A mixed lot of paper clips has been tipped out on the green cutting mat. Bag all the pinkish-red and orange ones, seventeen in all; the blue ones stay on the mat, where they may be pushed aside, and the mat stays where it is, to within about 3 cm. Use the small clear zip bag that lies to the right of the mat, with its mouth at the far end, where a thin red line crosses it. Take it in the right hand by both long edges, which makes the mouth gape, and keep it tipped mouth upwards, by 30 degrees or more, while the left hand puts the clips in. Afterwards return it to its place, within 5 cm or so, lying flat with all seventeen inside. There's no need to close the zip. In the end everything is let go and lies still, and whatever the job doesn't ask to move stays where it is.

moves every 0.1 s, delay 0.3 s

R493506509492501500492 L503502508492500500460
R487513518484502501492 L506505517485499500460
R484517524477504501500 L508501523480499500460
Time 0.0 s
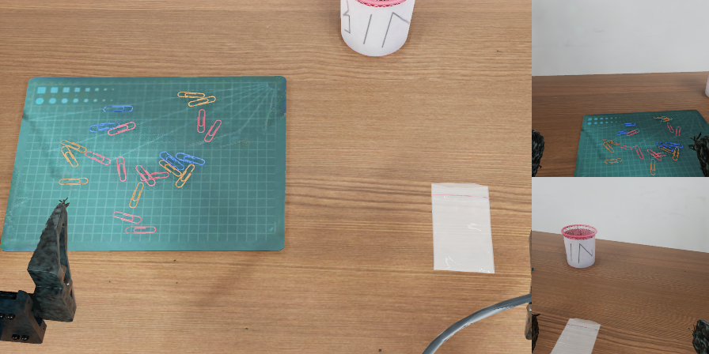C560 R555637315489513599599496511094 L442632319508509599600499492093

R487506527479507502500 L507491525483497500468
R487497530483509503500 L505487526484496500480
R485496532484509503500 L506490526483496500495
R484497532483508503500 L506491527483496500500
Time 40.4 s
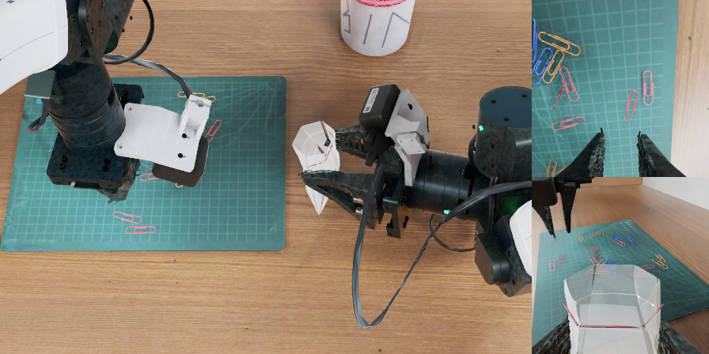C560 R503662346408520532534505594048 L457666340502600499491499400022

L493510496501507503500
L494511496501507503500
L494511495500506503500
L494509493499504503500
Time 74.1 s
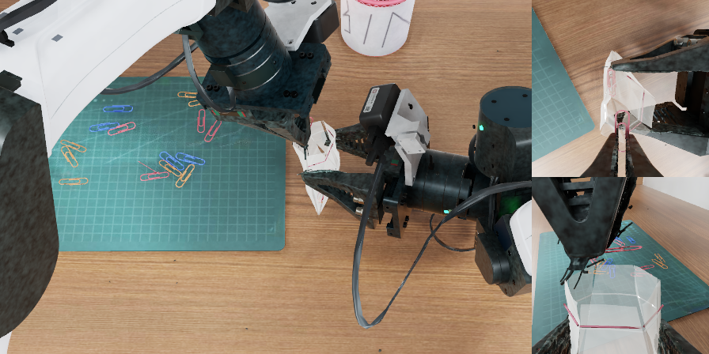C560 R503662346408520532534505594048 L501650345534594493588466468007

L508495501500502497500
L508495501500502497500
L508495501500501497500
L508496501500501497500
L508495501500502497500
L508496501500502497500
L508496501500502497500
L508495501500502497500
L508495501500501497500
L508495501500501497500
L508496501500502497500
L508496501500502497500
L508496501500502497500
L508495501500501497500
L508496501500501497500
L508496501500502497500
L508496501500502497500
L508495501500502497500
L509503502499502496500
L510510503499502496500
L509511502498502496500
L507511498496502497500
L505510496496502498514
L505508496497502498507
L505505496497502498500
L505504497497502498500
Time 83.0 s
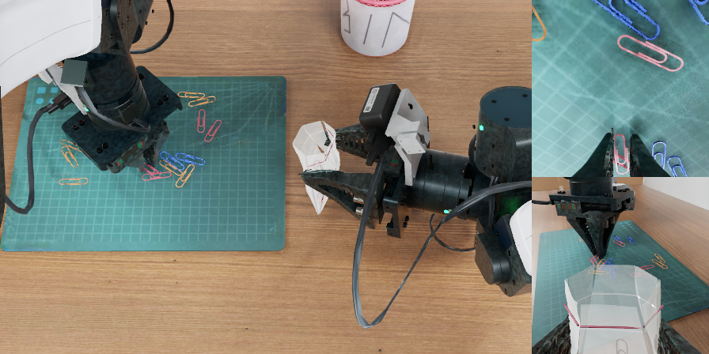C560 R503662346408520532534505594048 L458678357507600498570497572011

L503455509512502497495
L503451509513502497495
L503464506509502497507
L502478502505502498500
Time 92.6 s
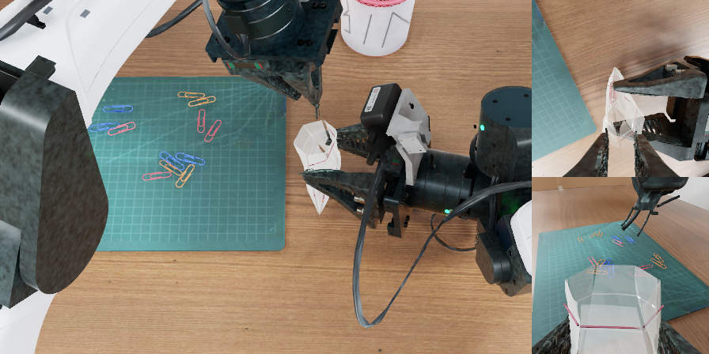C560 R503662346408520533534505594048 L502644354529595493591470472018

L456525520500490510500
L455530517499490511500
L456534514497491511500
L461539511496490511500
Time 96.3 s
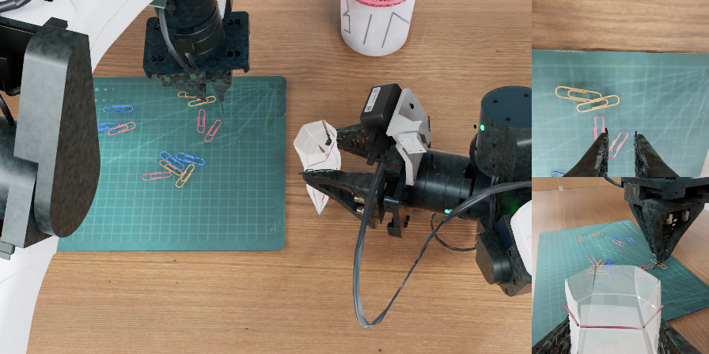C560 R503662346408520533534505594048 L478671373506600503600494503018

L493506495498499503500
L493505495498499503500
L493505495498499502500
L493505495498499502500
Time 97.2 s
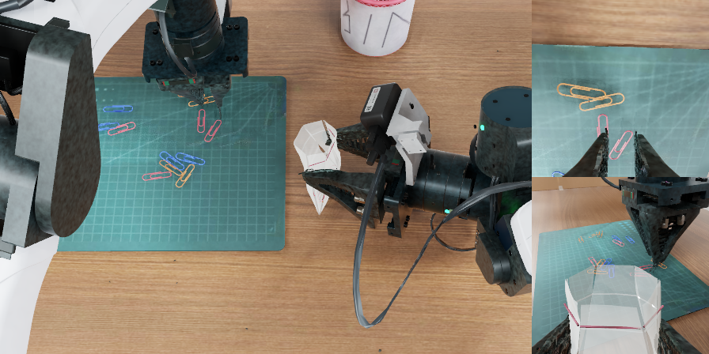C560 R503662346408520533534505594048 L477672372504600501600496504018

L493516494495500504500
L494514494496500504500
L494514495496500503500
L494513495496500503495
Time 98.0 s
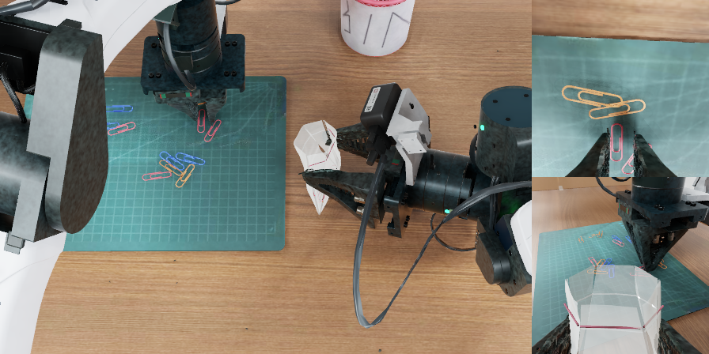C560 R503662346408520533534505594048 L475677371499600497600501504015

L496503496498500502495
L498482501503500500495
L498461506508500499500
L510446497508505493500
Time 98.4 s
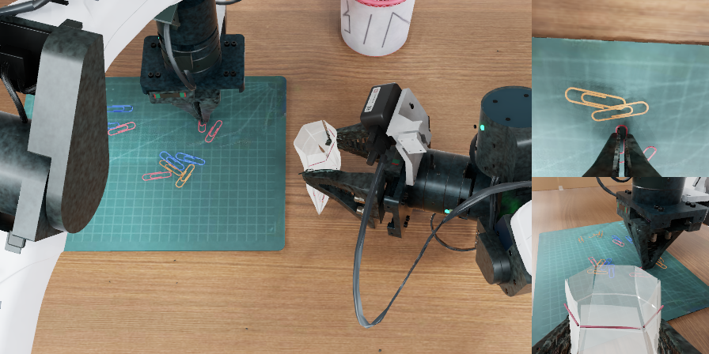C560 R503662346408520533534505594048 L475678371498600497600502504003

L521431488508511488500
L532425479507516483507
L539429473506520481500
L542440468503522480500
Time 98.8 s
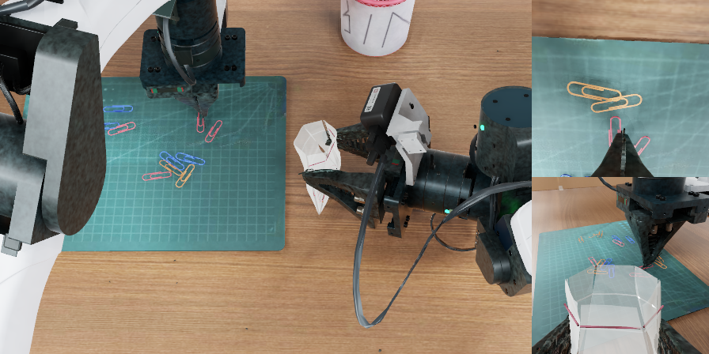C560 R503662346408520533534505594048 L476672371500600500600500503000

L543447465502522480500
L542460466502521481500
L538470468502518483500
L532477471502516485500
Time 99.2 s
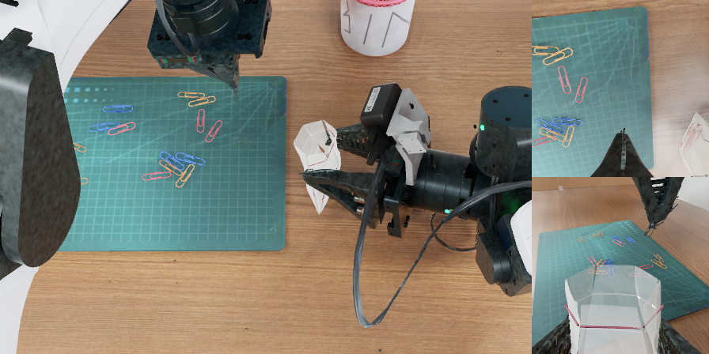C560 R503662346408520533534505594048 L487653364518598503597482486000

L522481479502511488500
L516487483501508492500
L513490486500505496500
L512493486500504497500
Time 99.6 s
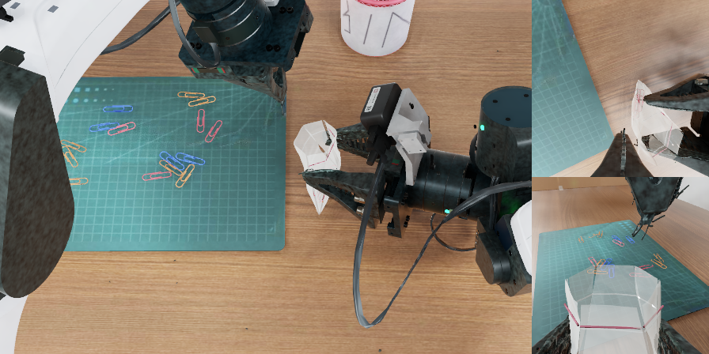C560 R503662346408520533534505594048 L498648356533594498590468471000

L510494488500503498500
L508495489
L506495490499501499500
L506496490
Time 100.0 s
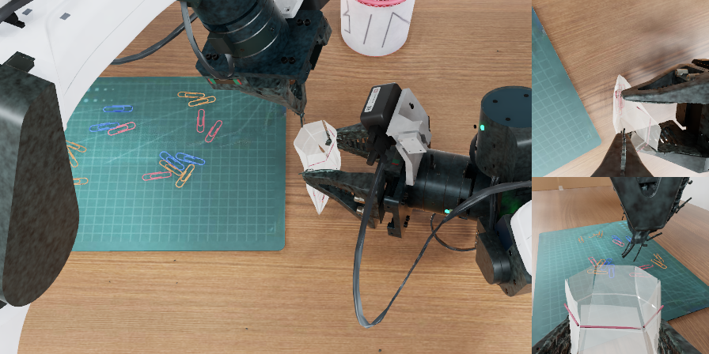C560 R503662346408520533534505594048 L502649353535593495588465468000

L506497490498501499500
L505498491
L503498492
L502498493
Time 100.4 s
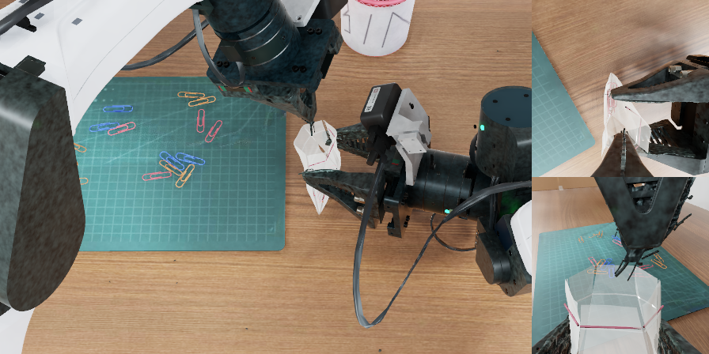C560 R503662346408520533534505594048 L504649351535593494587465467000

L501498493
L501498494
L501498493
L501498494
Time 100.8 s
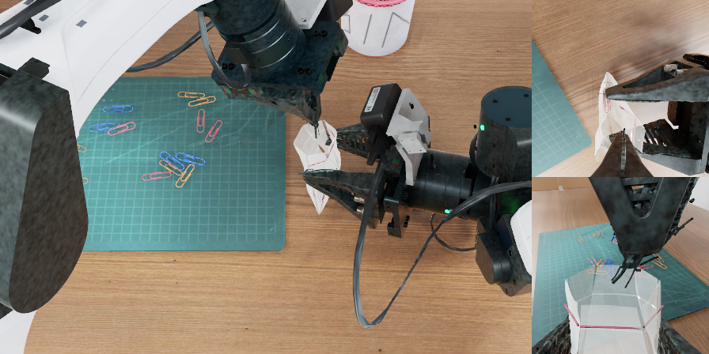C560 R503662346408520533534505594048 L505649350535593494587465467000

L501498494
L501498494
L500498494
L501498494
L500498494
L500498495
L500498495
L501497495
L501497495
L501497495
L500496496
L500496496
L500496497
L500496497
L500496497
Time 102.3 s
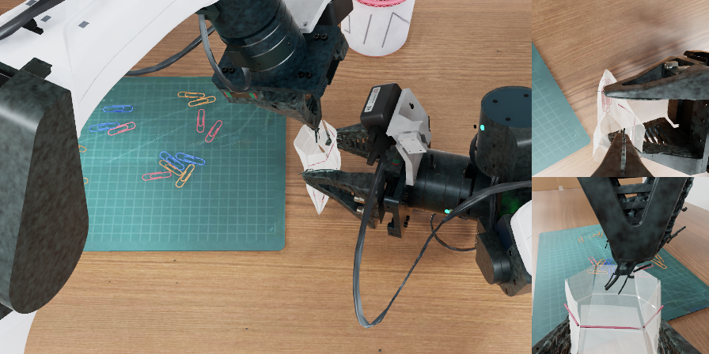C560 R503662346408520533534505594048 L505650350535593493587464467000

L500496497
L500496497
L500495498
L500494498
L500494498
L494480500503508502500
L488466502505515504500
L477465514509522504522
L467480524512525505522
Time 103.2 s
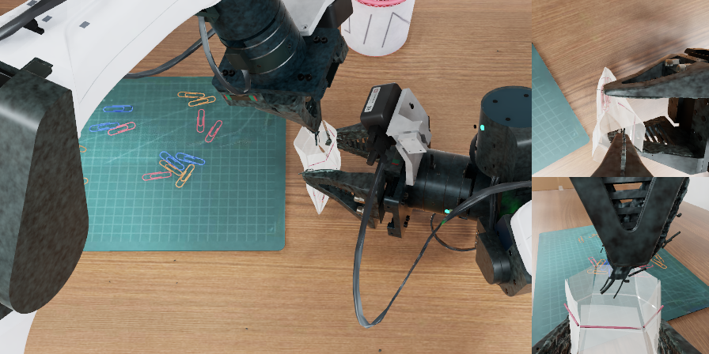C560 R503662346408520533534505594048 L504650348535593490587464467000

L468500521508519506512
L462514521507518507500
L461517519507519507500
L458518518507519507500
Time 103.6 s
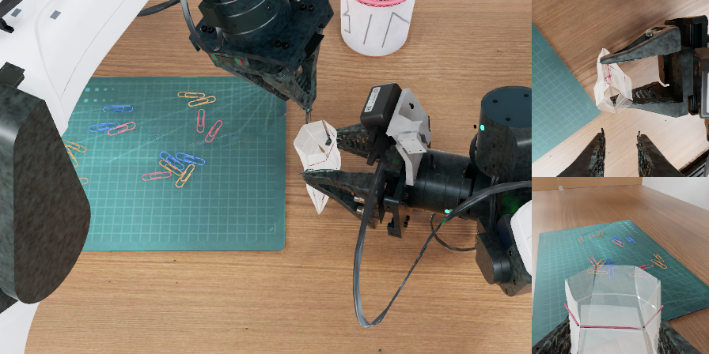C560 R503662346408520533534505594048 L501638347532594489581467452021

L454522517505519508500
L453527514504520508500
L453530513503520509500
L453531513503520509500
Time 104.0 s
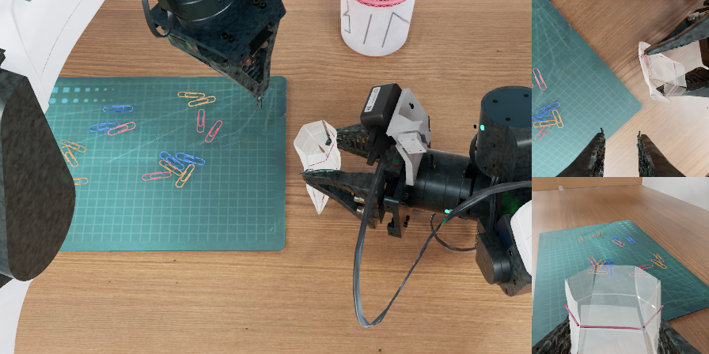C560 R503662346408520533534505594048 L489641353525596491573475436022

L453531513504521509500
L453530512503520508500
L452531511503521509500
L453532511503521509500
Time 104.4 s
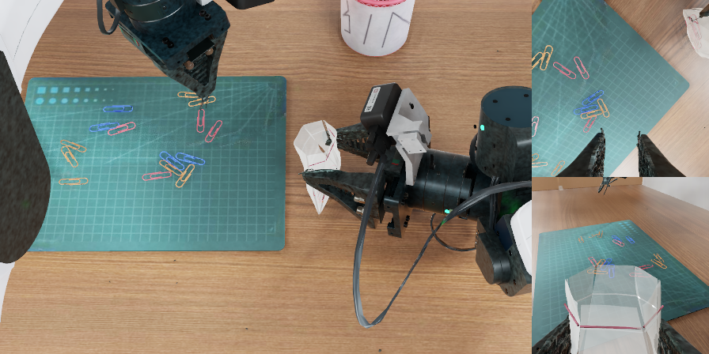C560 R503662346408520533534505594048 L477647357519598493562482423022

L458531509502520508500
L465535508501521509500
L472536507501521509500
L477536505500519508500
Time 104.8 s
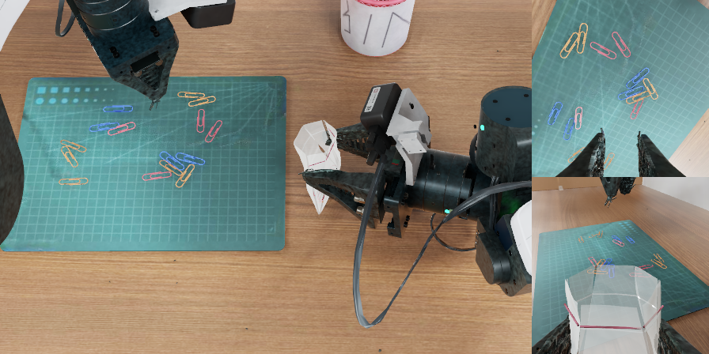C560 R503662346408520533534505594048 L465653361512599496548491413022

L481528502499513506500
L484525502499511506500
L486523502499509506500
L488524501499509505500
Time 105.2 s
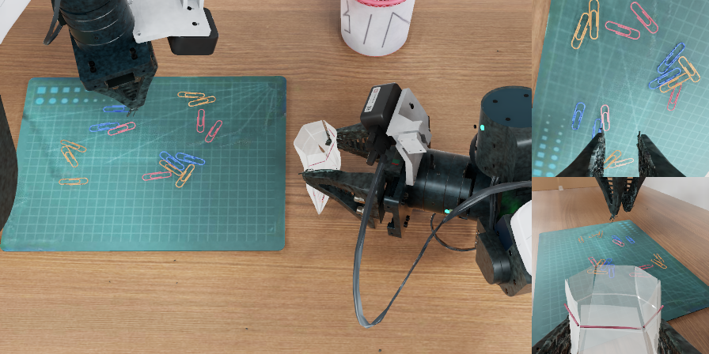C560 R503662346408520533534505594048 L459661364506600499531497405022

L489524500498508505500
L491523499498507505500
L491522500498507505500
L492521500498506504500
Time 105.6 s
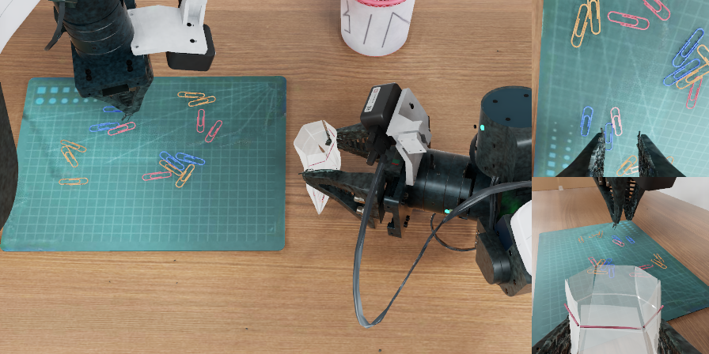C560 R503662346408520533534505594048 L457665365504600501523500403022

L492521500498506504500
L492519499498505504500
L492516498497504503500
L492513497497502503500
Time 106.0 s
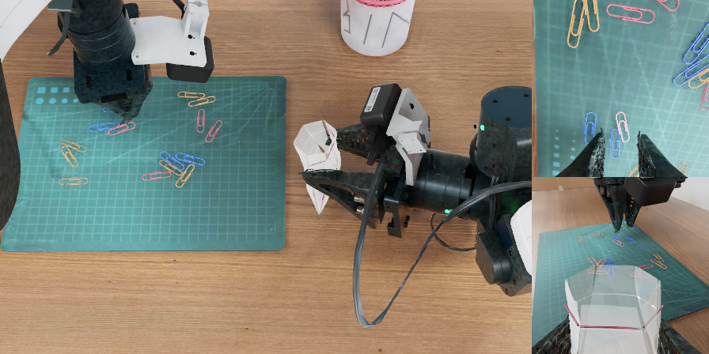C560 R503662346408520533534505594048 L457669366502600503518502402022

L493512498497501503500
L493512498497501503500
L493512498497501502500
L493512498497501502500
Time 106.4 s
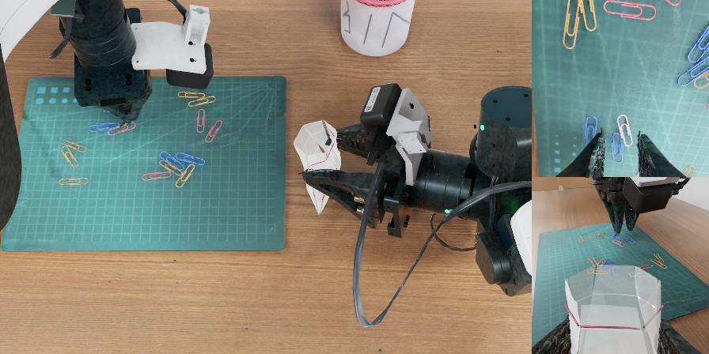C560 R503662346408520533534505594048 L456670366501600503515503401022

L493511498497501502500
L494511498497501502500
L494511498497501502500
L494511498497501502500
L494511498497501502500
L493511498497501502500
L495509498
L497504499
L497501500
L497501500
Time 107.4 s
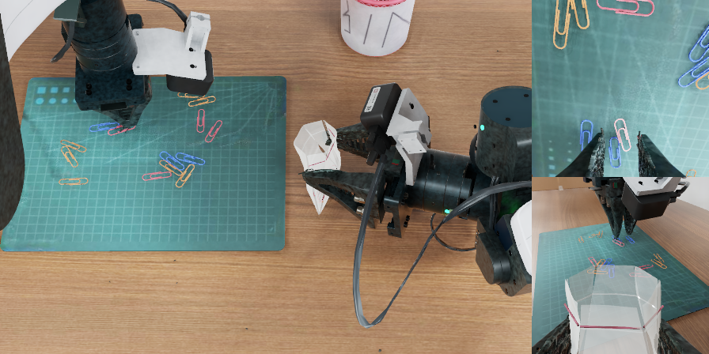C560 R503662346408520533534505594048 L456672366500600501514501401022

L497501500
L498501500
L498501500
L498501500
L498501500
L498501500
L498501500
L498501500
L498501500
L497503501500494502500
L495505502500488503500
L493507502501482504500
L493508503501479504500
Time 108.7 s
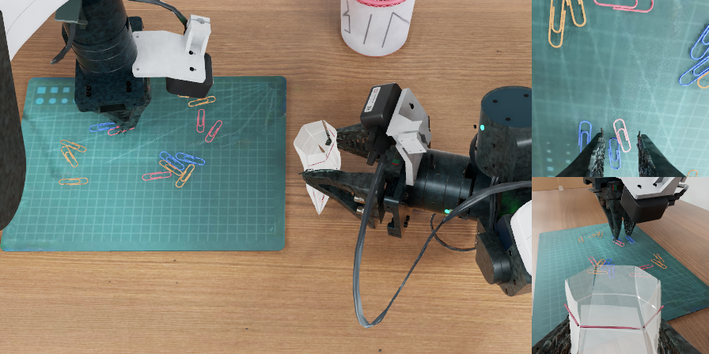C560 R503662346408520533534505594048 L455673365499600501513501401022

L494510501500484503500
L496513498498489502500
L497515497497494502500
L498516496496496501500
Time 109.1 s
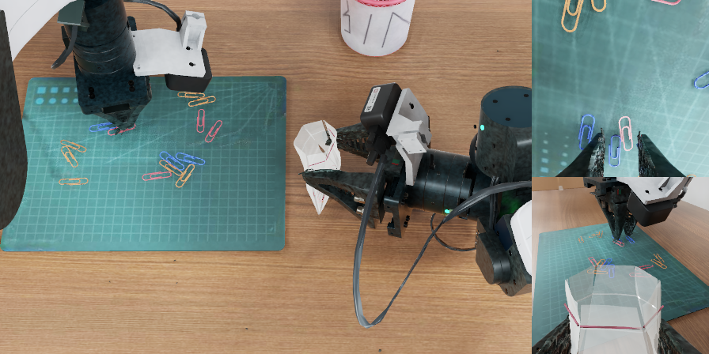C560 R503662346408520533534505594048 L454674366496600501524502403022

L498515496497497501500
L498514497497497501500
L498512497497497501495
L498510498498497501495
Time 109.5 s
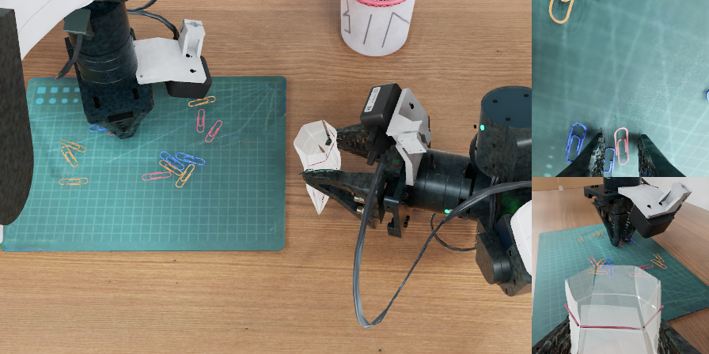C560 R503662346408520533534505594048 L454678366494600498531500405022

L498510499498498501494
L498509500499498501494
L499506501500498501494
L499503503501498501495
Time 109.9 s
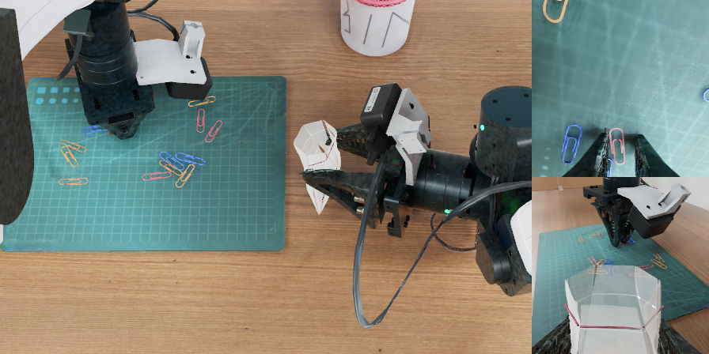C560 R503662346408520533534505594048 L454678365494600497531499405018

L499482509507498500495
L499460514512498500495
L500454514514498500495
L500449514515498499495
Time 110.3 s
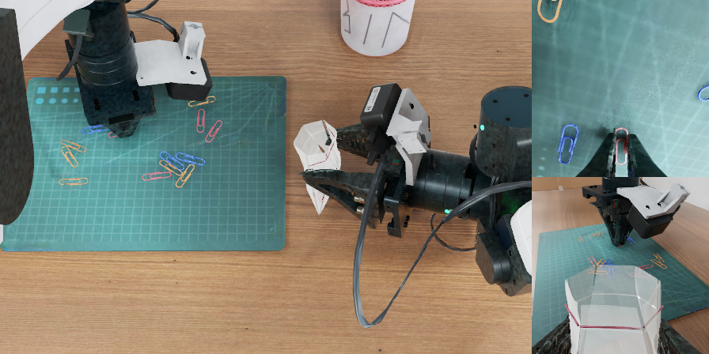C560 R503662346408520533534505594048 L454678365495600496531498405008

L500457511512498499495
L499471507508498499507
L500482505505498500500
L500483504505498500500
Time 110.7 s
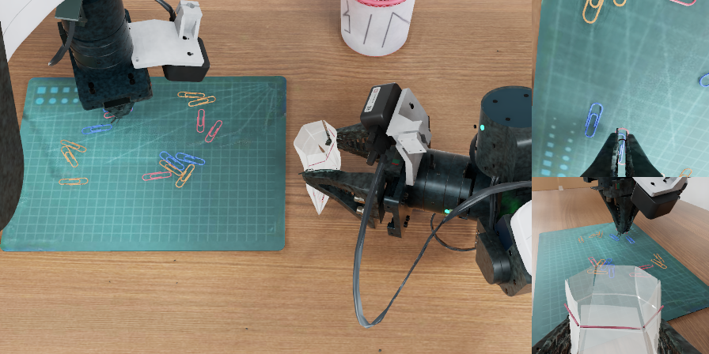C560 R503662346408520533534505594048 L454670367495600504531506405007

L500483504505498500500
L499483504505498500500
L499483504505498499500
L499483504505498499500
L500483504505498499500
L500483504505498499500
L500483504505498499500
L500483504505498499500
L500483504505498499500
L500484504505498499500
L500488503504499500500
L500495501
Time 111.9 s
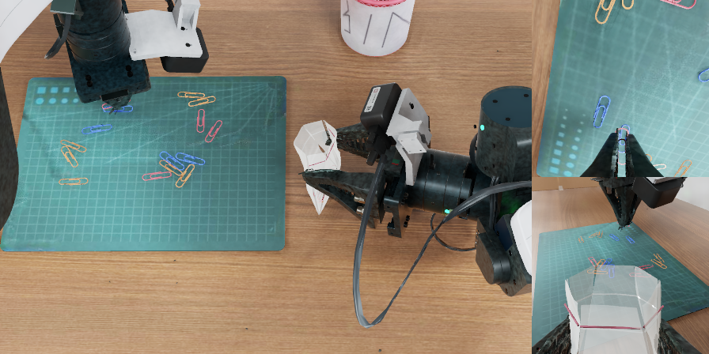C560 R503662346408520533534505594048 L454668368495600507532508406007

hold
hold
hold
hold
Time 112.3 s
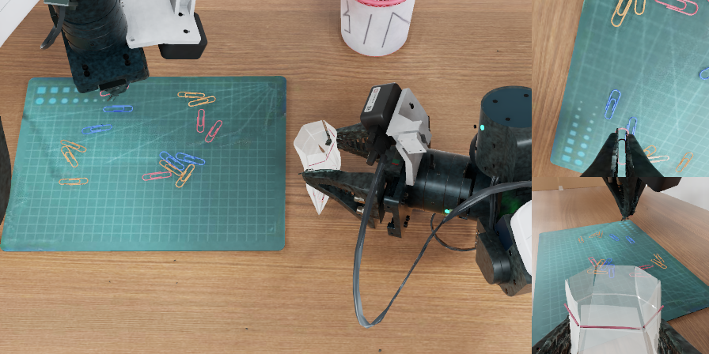C560 R503662346408520533534505594048 L454664369496599511533511406007

L512494494497493496500
L524486489495487493500
L523485493497487492500
L534479499500486490500
L539475495499484488500
L533477497500486489500
L536475497499484488500
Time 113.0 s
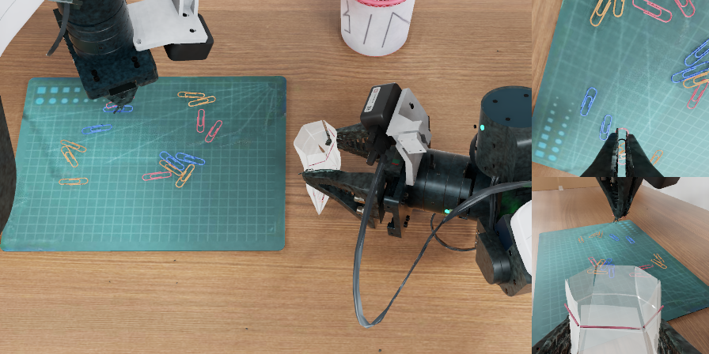C560 R503662346408520533534505594048 L456664365497600504542505409007

L538472494498482487500
L534475497499485489500
L537474495499485488500
L540472493498483487500
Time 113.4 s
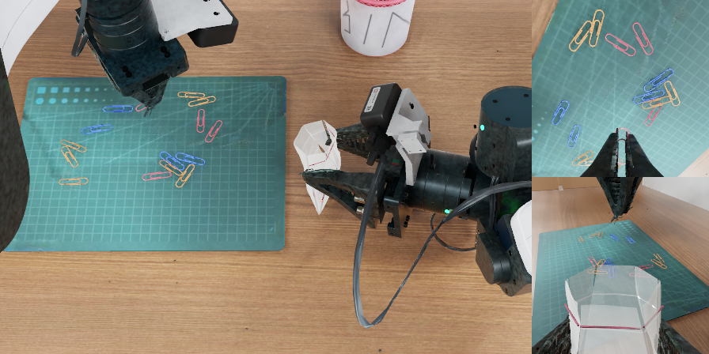C560 R503662346408520533534505594048 L466659362505600499556497417007

L533475494499486488500
L537472494498484487500
L539471491497482487500
L533476493497485489500
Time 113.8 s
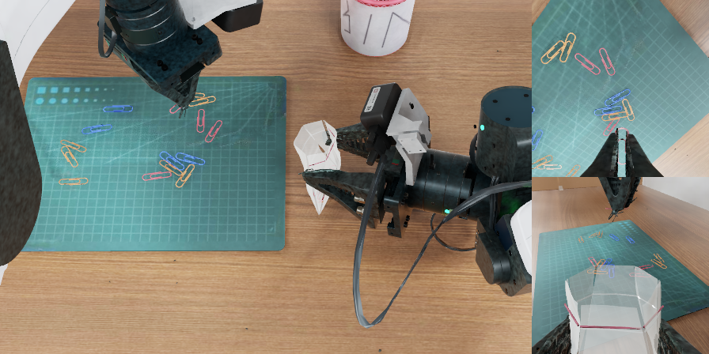C560 R503662346408520533534505594048 L475654359513599497568489428007

L537476491497484488500
L540476490496482486500
L533480492497486488500
L534487488495486488500
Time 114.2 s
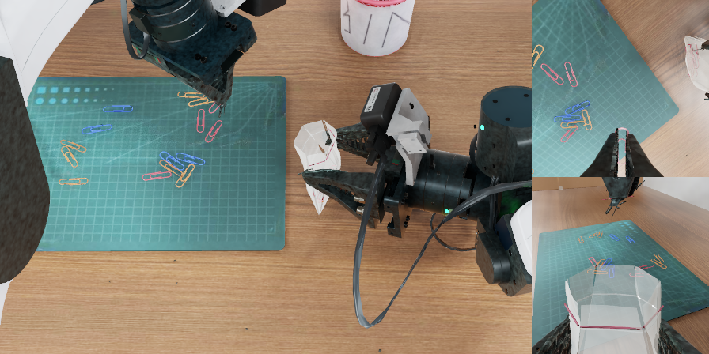C560 R503662346408520533534505594048 L484649356522598496577480440007

L532496487494486489500
L531500486493486490500
L527503486492490493500
L521504489493493496500
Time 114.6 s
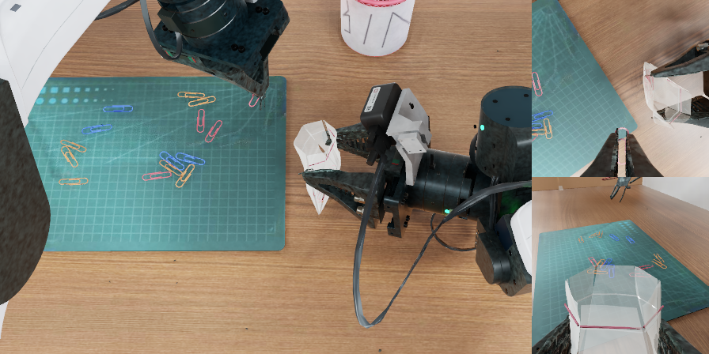C560 R503662346408520533534505594048 L493643354532595499583472452007

L516505492494496498500
L513507493495498499500
L512509494495499499500
L512511495495500500500
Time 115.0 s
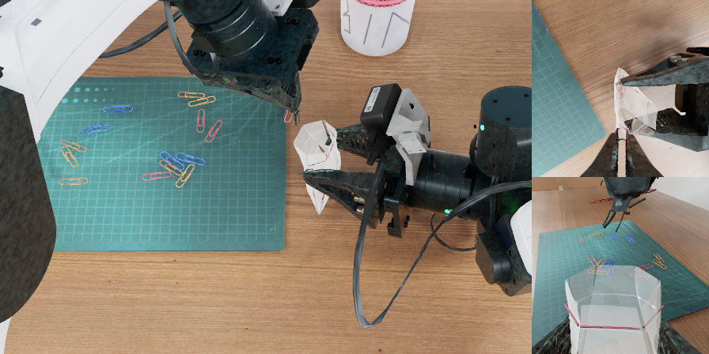C560 R503662346408520533534505594048 L500645351536593498586465463007

L512513495495500500500
L512515496495501500500
L510516497495501500500
L508516498495501500500
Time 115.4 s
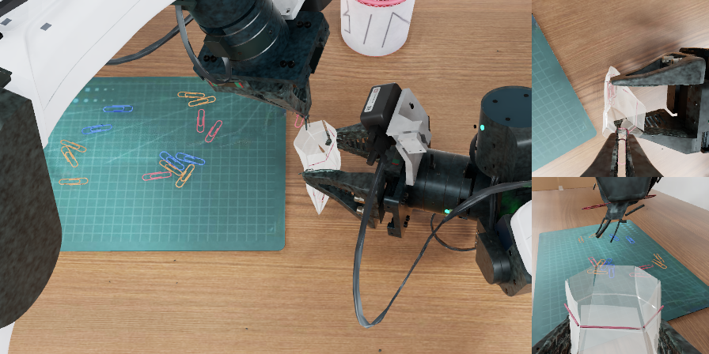C560 R503662346408520533534505594048 L502645350536593497587465466007

L507515499496501500500
L507515499496501500500
L507514499496501500500
L507514499496501500500
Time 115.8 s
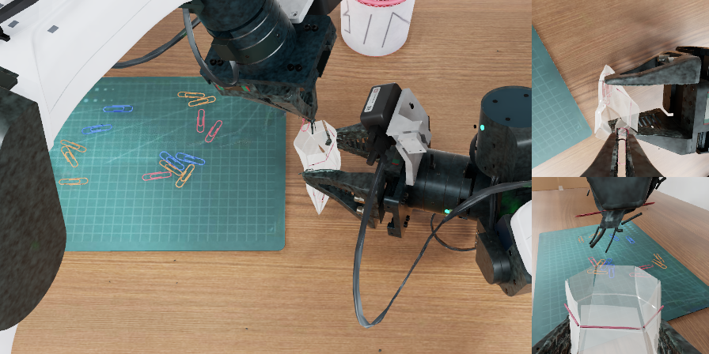C560 R503662346408520533534505594048 L503645349536593496587465466007

L507514499496502500500
L506515499496502500500
L507514499496502500500
L507514499496502500500
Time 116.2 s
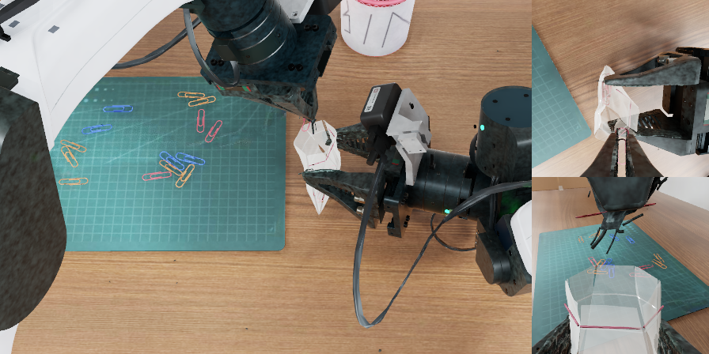C560 R503662346408520533534505594048 L503645349536593496587465467007

L506514499496502500500
L507514499496502500500
L507513499496502500500
L506513499496502500500
L507513499496502500500
L507513499497502500500
L506513499497502500500
L506513499496502500500
L506513499496501500500
L506513499497501500500
L506513499496502500500
L506513499496502500500
L506513498496502500500
L506513498496502500500
L506513498496502500500
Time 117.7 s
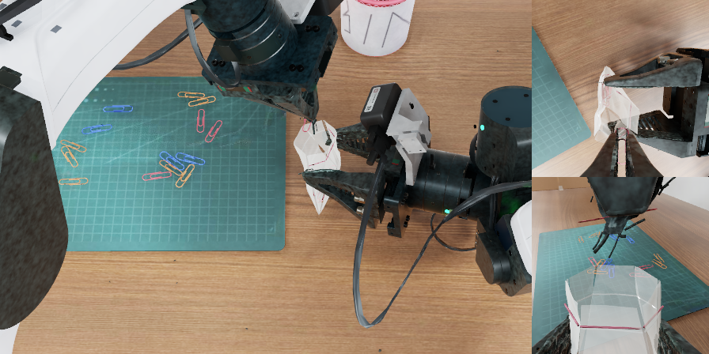C560 R503662346408520533534505594048 L503645349536593496587465467007

L506513498496502500500
L506521498495502500500
L505526499494503499500
L504521499495503499500
L502515499497502499500
L501509499498502499514
L501508499498502500507
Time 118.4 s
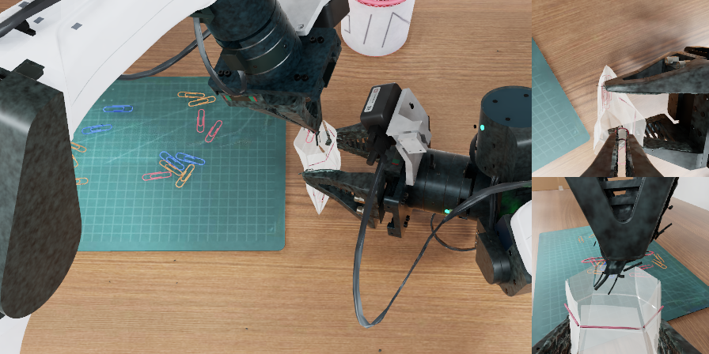C560 R503662346408520533534505594048 L504650349536593492587464468007

L500507499
L500506499499501500500
L497492501501509501500
L494478502504516503500
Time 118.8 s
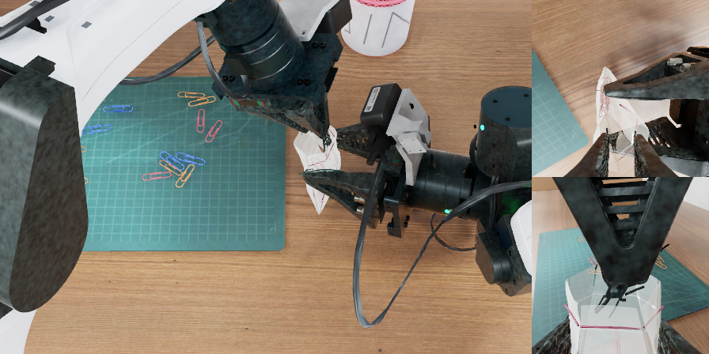C560 R503662346408520533534505594048 L505652349536593490587463467016

L489474512507523503508
L484476522511526503508
L475492528512527504505
L465504533513527505500
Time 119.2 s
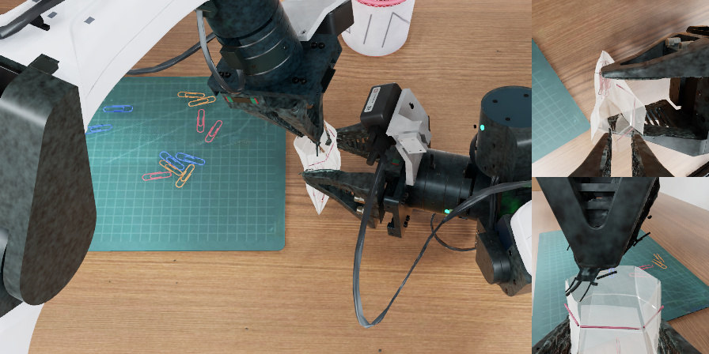C560 R503662346408520533534505594048 L504650346533593485586464464014

L458513534513527506500
L457516532513527506500
L468513522510521505500
L469513521509521505500
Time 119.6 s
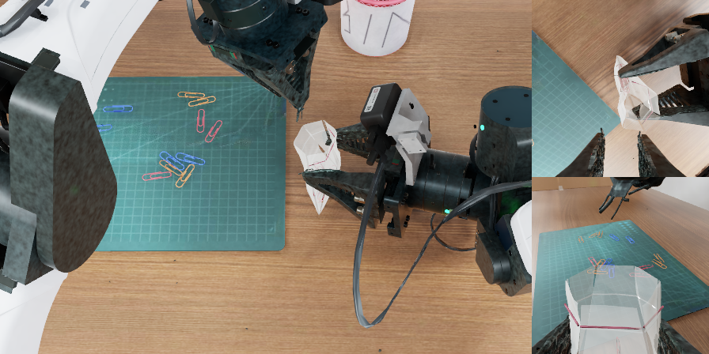C560 R503662346408520533534505594048 L498644353527595486573470439022

L467514523510523505500
L472514521508519505500
L467516523507519506500
L465516525508521507500
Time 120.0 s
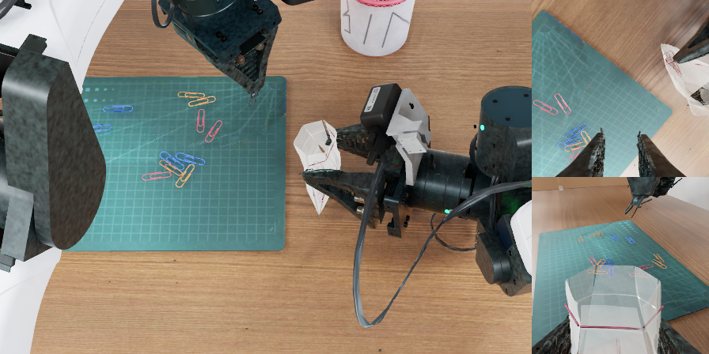C560 R503662346408520533534505594048 L490648359522597489561478424022

L470513520506518506500
L466515520506519507500
L464516522507521507500
L471513517506518506500
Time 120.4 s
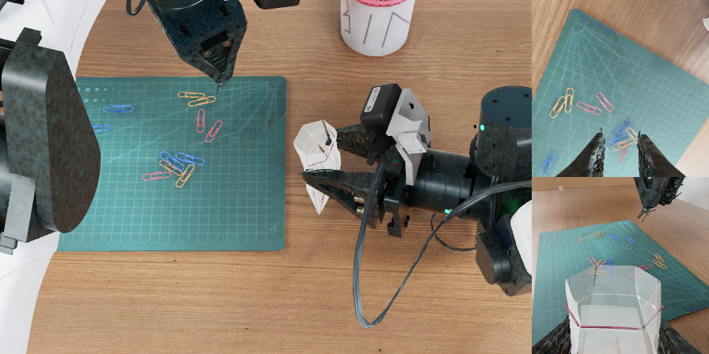C560 R503662346408520533534505594048 L481653366517598493545487412022

L472518517505519507500
L475521518505521507500
L481519515504517506500
L484522512503517506500
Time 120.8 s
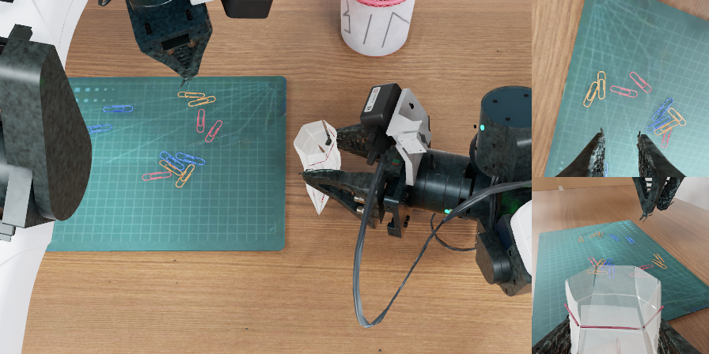C560 R503662346408520533534505594048 L473657370511599496529493405022

L487521511503517506500
L489523508501517506500
L490521503499512506500
L492521503499510505500
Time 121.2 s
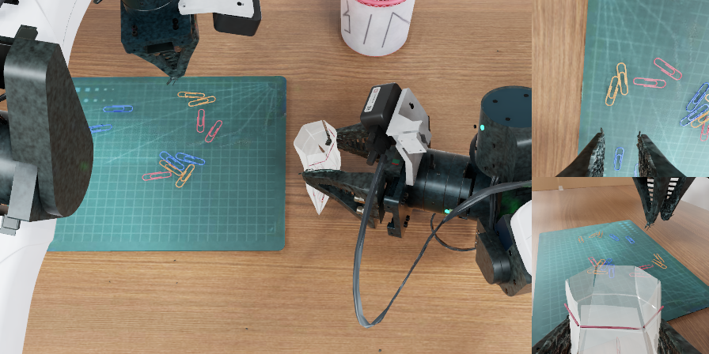C560 R503662346408520533534505594048 L469662374507600498514497401022

L494516504500510504500
L494517502500509504500
L494520501499509504500
L494520499498508504500
